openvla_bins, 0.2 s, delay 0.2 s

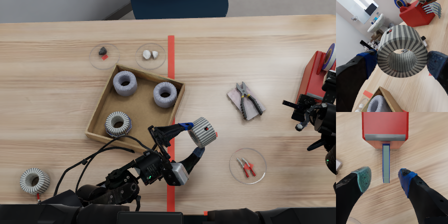R 357 -3 823, 21 -10 97, 93 33 -17, 35. L 64 57 767, 83 -52 20, 41 81 41, 62. Camera 865, -3 -39 -92

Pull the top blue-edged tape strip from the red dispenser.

127 134 140 128 127 127 80 128 128 128 128 128 128 127
